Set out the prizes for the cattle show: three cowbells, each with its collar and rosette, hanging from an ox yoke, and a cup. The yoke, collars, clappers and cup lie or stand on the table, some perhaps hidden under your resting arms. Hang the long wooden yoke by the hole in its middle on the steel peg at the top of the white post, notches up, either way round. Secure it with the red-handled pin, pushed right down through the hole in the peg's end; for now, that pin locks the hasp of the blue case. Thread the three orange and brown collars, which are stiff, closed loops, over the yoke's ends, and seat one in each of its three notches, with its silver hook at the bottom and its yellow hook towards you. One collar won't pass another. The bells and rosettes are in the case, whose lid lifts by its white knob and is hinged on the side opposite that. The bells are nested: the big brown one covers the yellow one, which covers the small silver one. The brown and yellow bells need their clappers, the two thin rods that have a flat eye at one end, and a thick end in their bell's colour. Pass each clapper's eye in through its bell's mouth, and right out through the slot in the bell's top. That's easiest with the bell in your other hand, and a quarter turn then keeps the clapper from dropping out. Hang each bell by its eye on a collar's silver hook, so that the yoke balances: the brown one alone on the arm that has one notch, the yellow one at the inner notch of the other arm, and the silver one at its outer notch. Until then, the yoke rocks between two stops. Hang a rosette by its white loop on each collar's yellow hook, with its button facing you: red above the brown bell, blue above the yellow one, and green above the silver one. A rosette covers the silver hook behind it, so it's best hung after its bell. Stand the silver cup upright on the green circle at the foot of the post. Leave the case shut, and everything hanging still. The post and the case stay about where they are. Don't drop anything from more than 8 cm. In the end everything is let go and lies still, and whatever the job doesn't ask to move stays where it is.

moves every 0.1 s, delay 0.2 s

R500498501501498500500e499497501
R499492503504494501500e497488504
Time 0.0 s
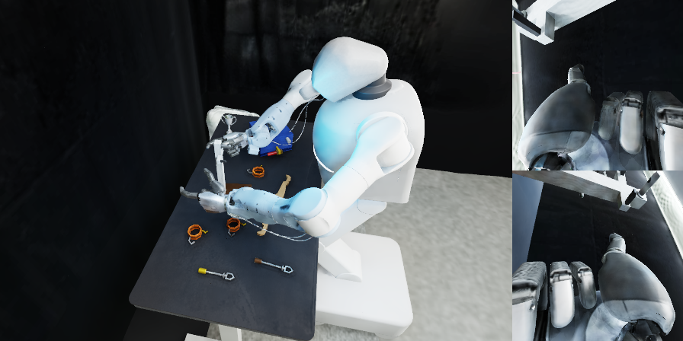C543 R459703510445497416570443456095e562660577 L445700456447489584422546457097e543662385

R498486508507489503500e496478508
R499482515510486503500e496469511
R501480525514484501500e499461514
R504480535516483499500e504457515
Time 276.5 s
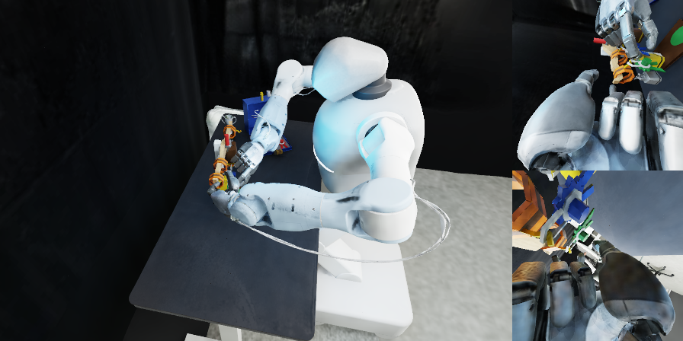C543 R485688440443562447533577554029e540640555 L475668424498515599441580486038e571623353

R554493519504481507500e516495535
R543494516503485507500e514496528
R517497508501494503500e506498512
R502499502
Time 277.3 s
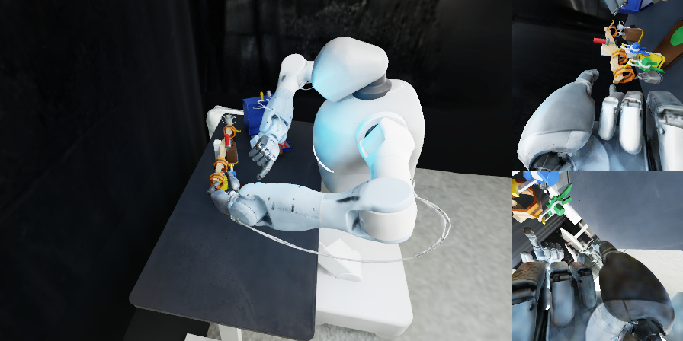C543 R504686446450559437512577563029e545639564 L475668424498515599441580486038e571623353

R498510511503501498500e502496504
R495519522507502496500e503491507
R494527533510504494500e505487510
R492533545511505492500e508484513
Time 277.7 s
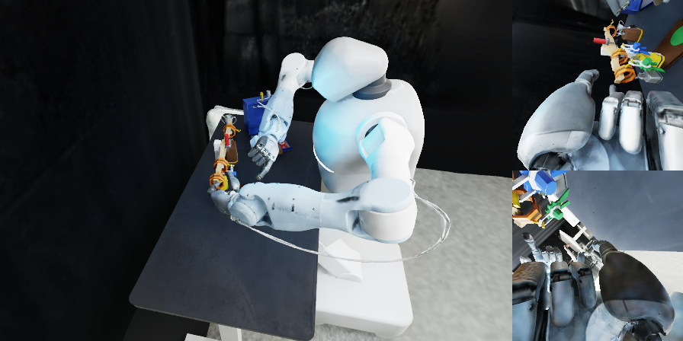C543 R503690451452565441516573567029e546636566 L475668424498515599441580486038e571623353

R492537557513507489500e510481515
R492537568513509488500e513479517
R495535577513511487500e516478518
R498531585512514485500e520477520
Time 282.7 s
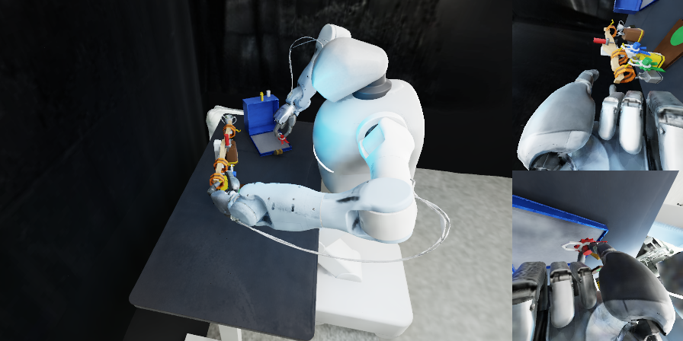C543 R537729569500594466600500501016e590615595 L475668424498515599441580486038e571623353

hold
R496498497501499500490e497498499
R485492492506494502490e491492495
R472484486512487504490e484484490
R460476478517482507490e478477484
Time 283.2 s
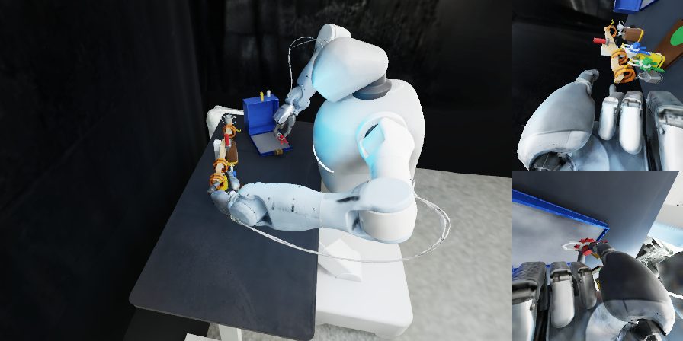C543 R534727567501595470600501505016e587612593 L475668424498515599441580486039e571623353

R453470470522479511490e474472478
R449464460525476516490e473469473
R448458449526473520490e472469468
R452456440525472523490e474470464
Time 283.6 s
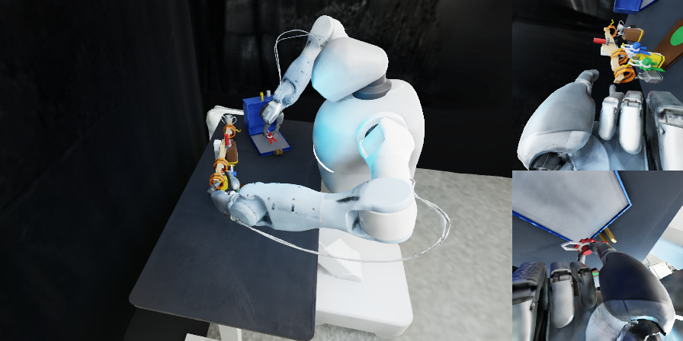C543 R514715554489599501592510538016e577602585 L475668424498515599441580486039e571623353

R460454431521472526490e477473462
R472457428516474526490e482478464
R483463432512477523490e486483469
R492472445508482517490e490488475
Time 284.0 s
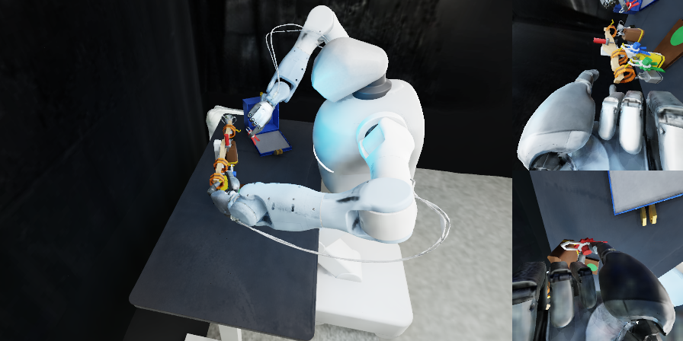C543 R496695526448584519562521576016e568591571 L475668424498515599441580486039e571623353

R498484467504489510490e494493485
R500495488501496504490e498497494
R500500498
hold
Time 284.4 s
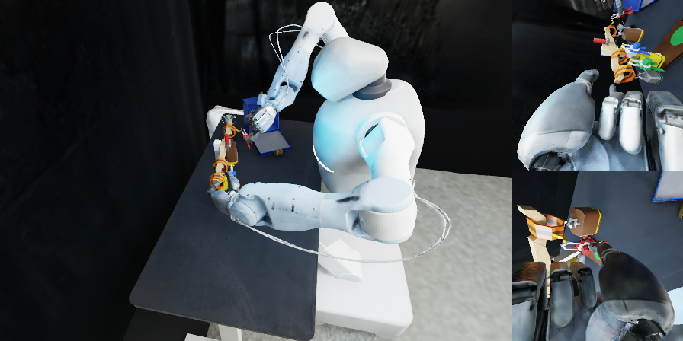C543 R494687510432572514543524587016e564587563 L475668424498515599441580486039e571623353

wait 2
L500501498500499500500e502500499
L502504494500496498500e507501498
L504508489500491496500e514503495
L507511486501488494500e520506494
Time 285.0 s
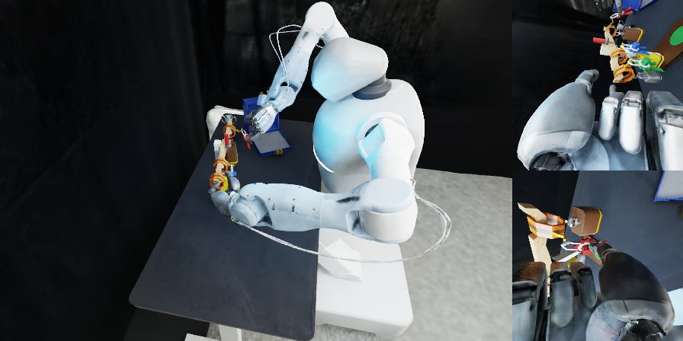C543 R494687510432572514543524587016e564587563 L476669423496516599443580485039e573624353

L511515487503486492500e523511493
L515518492506484489500e525516494
L519521501508485487500e524521495
L524524512509487485500e521525498
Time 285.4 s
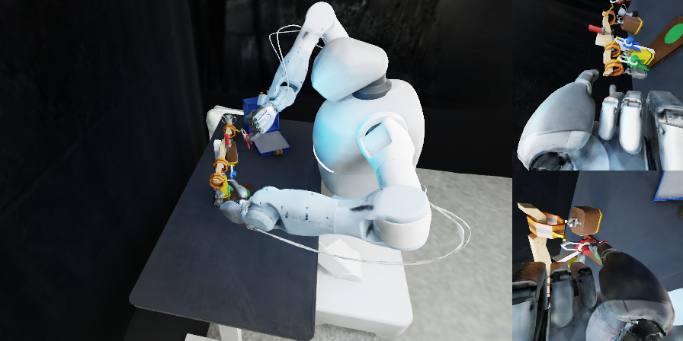C543 R494687510432572514543524587016e564587563 L480675418477513596457588478039e581628351

L527522525511489484500e518533500
L529514544515491482500e514540503
L530508553515496483500e506538506
L530503554513499486500e501533507
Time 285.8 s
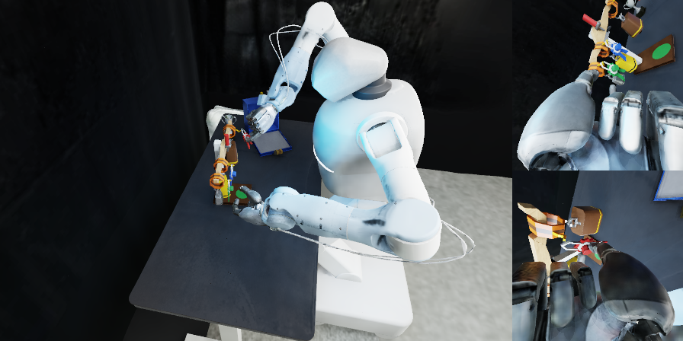C543 R494687510432572514543524587016e564587563 L492686428464507593485598487039e588639350

L530499552511502487500e497529508
L526495545508504489500e494523508
L521494535506503492500e494517506
L513495520504502496500e496510504
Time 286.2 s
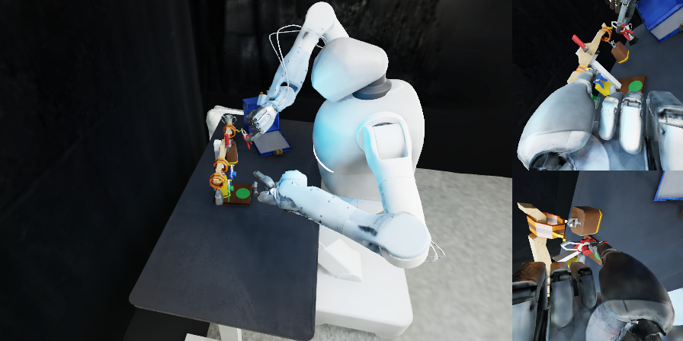C543 R494687510432572514543524587016e564587563 L505686450466499594506600503039e588652353

L505498508e499504502
hold
hold
hold
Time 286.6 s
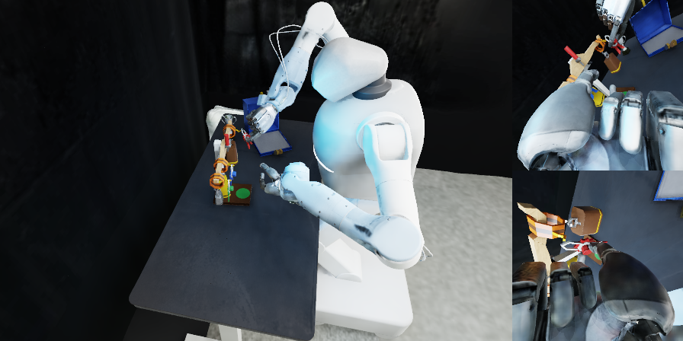C543 R494687510432572514543524587016e564587563 L509685455468497595509599506039e587655354

hold
L497500500501499499500e498502501
L490499503505496496500e495508504
L482499507509492493500e490515508
L475500512512490490500e484521512
L472501519514491488500e477523516
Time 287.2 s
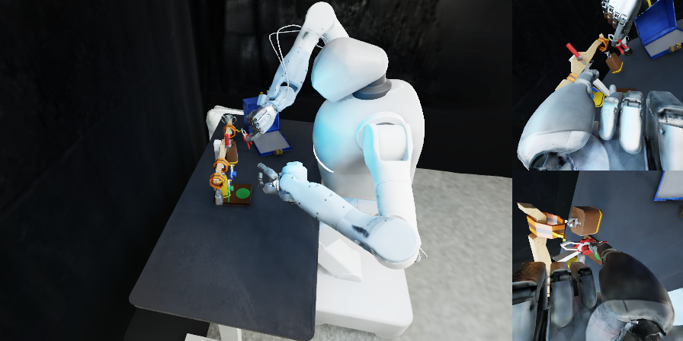C543 R494687510432572514543524587016e564587563 L504685456462493592515598514039e583659357

L473501528514492486500e470523520
L476502536513494484500e465520524
L481503542510497484500e461514526
L487503545506500486500e459508527
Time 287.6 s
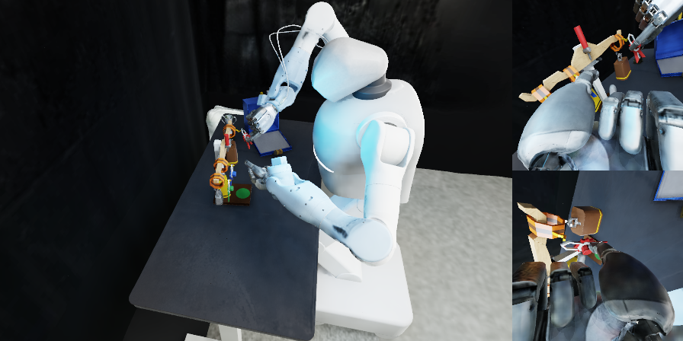C543 R494687510432572514543524587016e564587563 L493687467448486584533587535039e572667365

L492503544502502488500e461502526
L496502538500503490500e466498523
L498502529499503493500e474496518
L499501517499502496500e485497511
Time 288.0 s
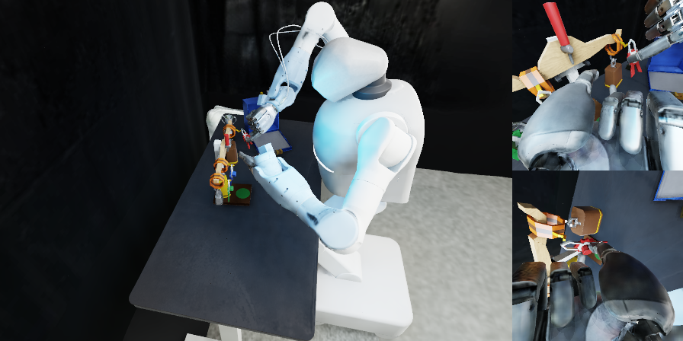C543 R494687510432572514543524587016e564587563 L490689486447493584551577538039e558670374

L500499506e494499504
hold
hold
hold
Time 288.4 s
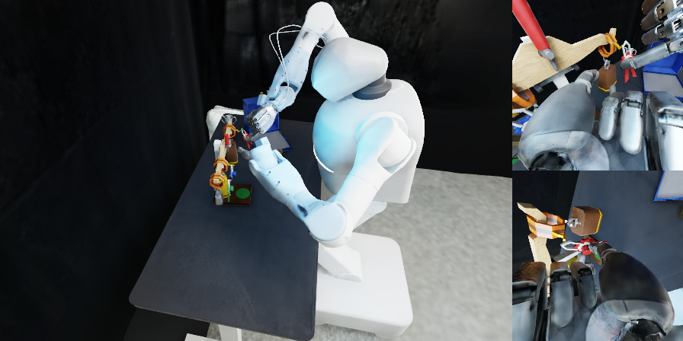C543 R494687510432572514543524587016e565586563 L490689490448495585554576537039e553669378

hold
R501495502
R503490504
R500494503e507505514
R496501501e501511514
R496502501
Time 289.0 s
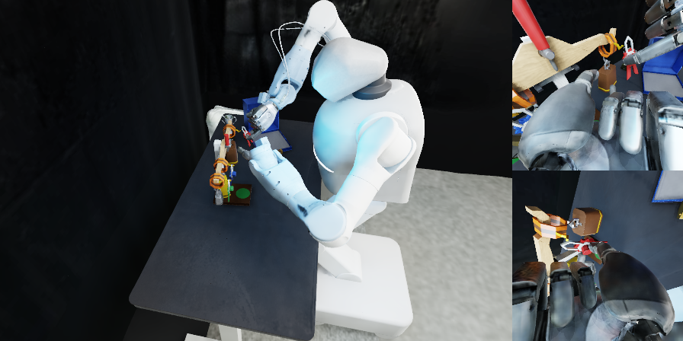C543 R495685511432572514543524587016e566586564 L490689490448495585554576537039e553669378

R497502500
R496502500
R497502500e499508507
R497502500e500508509
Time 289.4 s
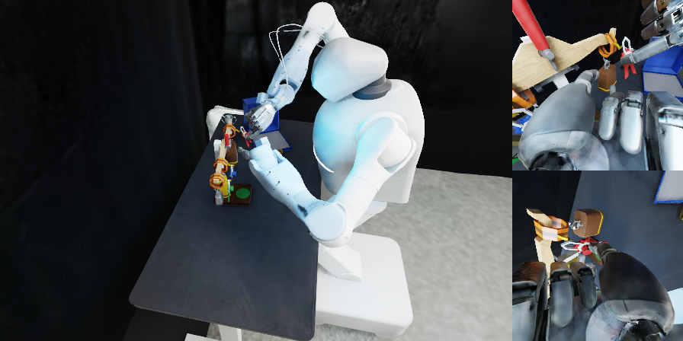C543 R493686512432572514543524587016e566589567 L490689490448495585554576537039e553669378

R497502501
R497501500
R497501500
R498502500
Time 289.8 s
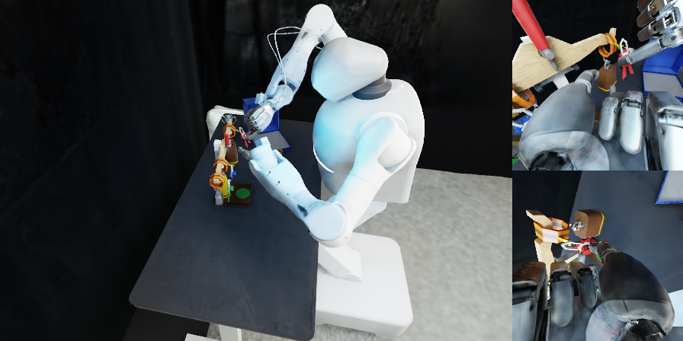C543 R491687512432572514543524587016e565591569 L490689490448495585554576537039e553669378

R498502500
R498502500
R498503500
R498502500e499505504
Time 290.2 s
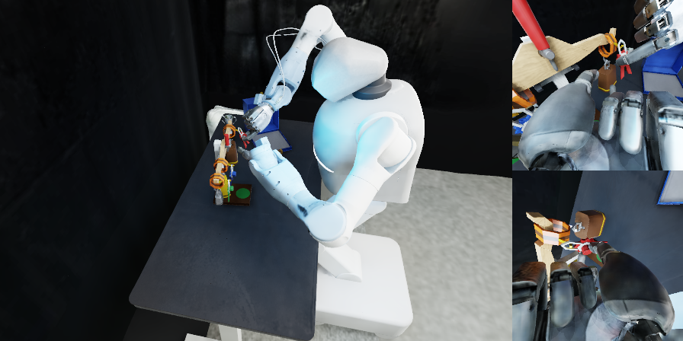C543 R490688512432572514543524587016e564592569 L490689490448495585554576537039e553669378

R500502500e500505504
R501503500
R501503499
R501502500
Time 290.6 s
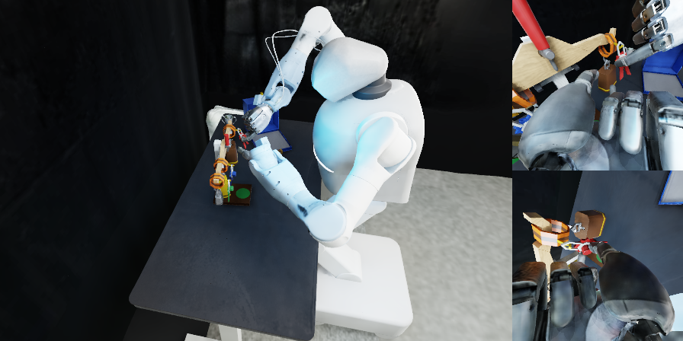C543 R490689512432572514543524587016e564593569 L490689490448495585554576537039e553669378

hold
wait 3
R500500500500500500519
R500500500500500500519
R500500500500500500512
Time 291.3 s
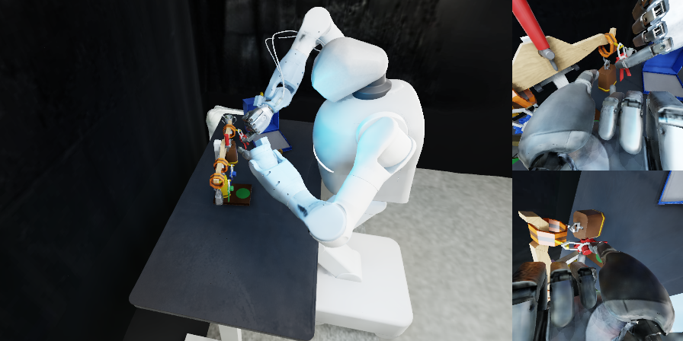C543 R490689512432572514543524587017e563593569 L490689490448495585554576537039e553669378

hold
hold
hold
hold
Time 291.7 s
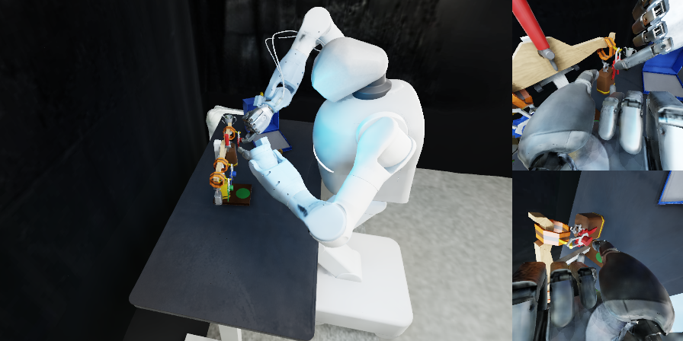C543 R490689512432572514543524587030e563593569 L490689490448495585554576537039e553669378

hold
hold
hold
hold
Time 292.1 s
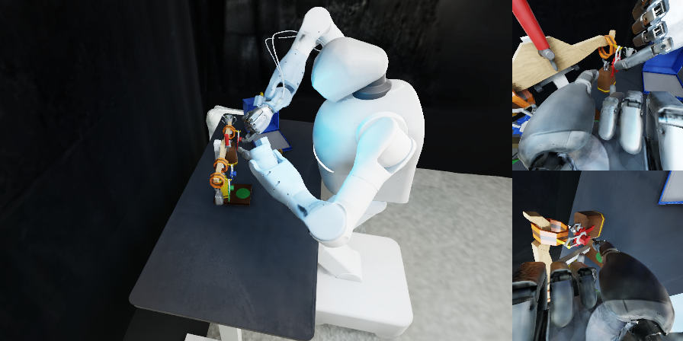C543 R490689512432572514543524587030e563593569 L490689490448495585554576537039e553669378

hold
R505505503501500497500e500498499
R518517511503499489500e501494496
R536529521504498480500e503489492
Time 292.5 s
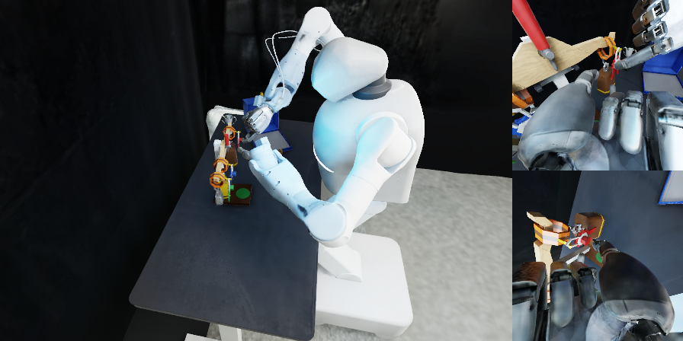C543 R491690512433573514544523587030e564592569 L490689490448495585554576537039e553669378

R552534532504499474500e505485489
R562530539504500471500e507482486
R568520543503502469500e509480484
R568506542501504471500e511479483
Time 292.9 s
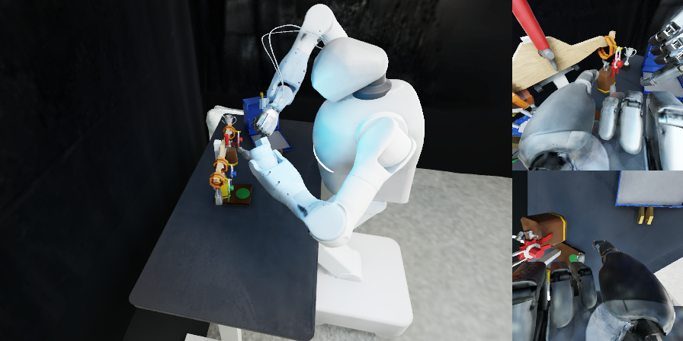C543 R513704525465592518547501588030e566587565 L490689490448495585554576537039e553669378

R562495539498505476500e512480483
R552487532496505481500e512482484
R542484525496505485500e511485486
R529485517497504490500e509489489
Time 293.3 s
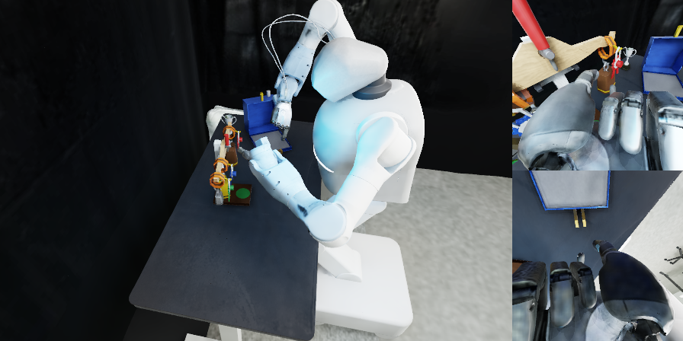C543 R540703541503599516550484585030e570579558 L490689490448495585554576537039e553669378

R516490509498502496500e506493493
R505496503e502497498
hold
hold
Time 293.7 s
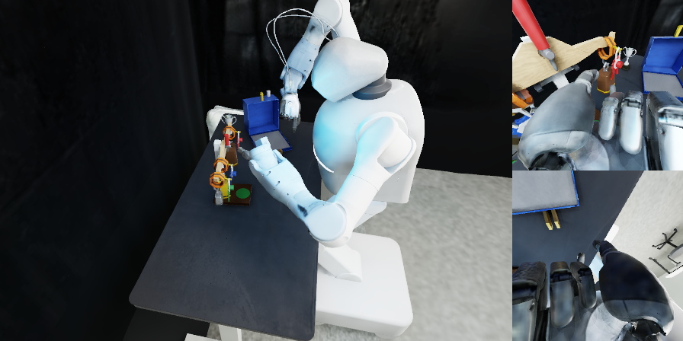C543 R549699546513598513552483584030e573575555 L490689490448495585554576537039e553669378

hold
hold
R492499512502505501500e500500501
R472494546506516506500e501501504
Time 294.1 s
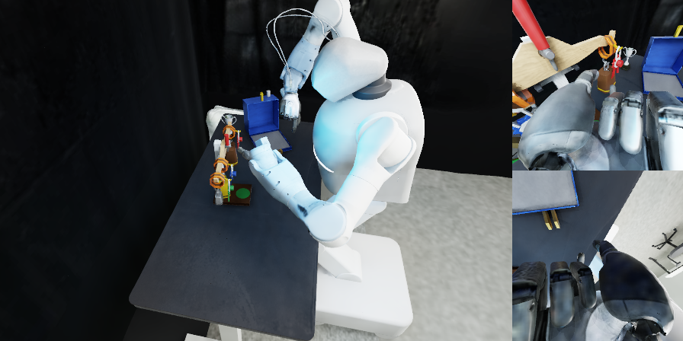C543 R549699546513598513552483584030e573576555 L490689490448495585554576537039e553669378

R457486587510526511500e503502508
R457474616513532514500e504503511
R470463624515531515500e505503510
R486460608515524513500e504502508
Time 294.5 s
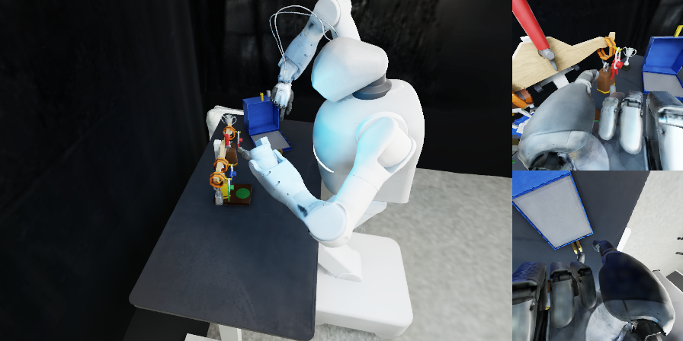C543 R533692581504597524580482557030e574576557 L490689490448495585554576537039e553669378

R496471569510515508500e503501505
R500489525503505503500e501501502
R500498504
hold
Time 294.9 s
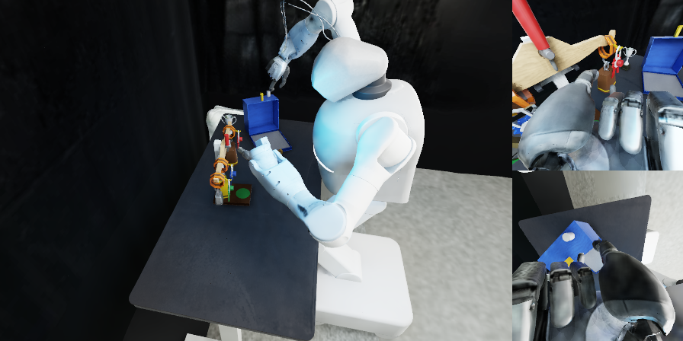C543 R529680612499593537593487534030e575577560 L490689490448495585554576537039e553669378

hold
hold
hold
R491502503496502505500e500505509
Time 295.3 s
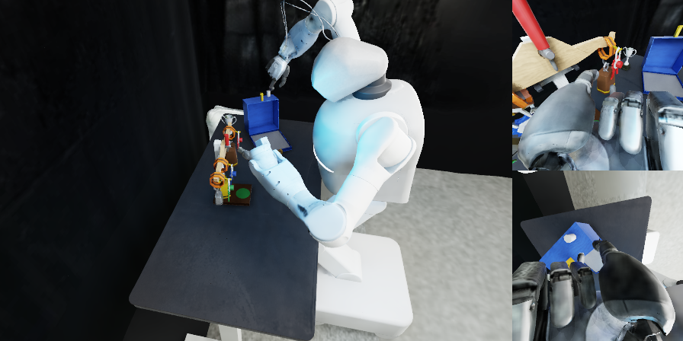C543 R529680612499593537593487534030e575578562 L490689490448495585554576537039e553669378

R475505512489505514500e504517529
R475505515489505516500e506520532
R490503507495502507500e503510515
R498501501
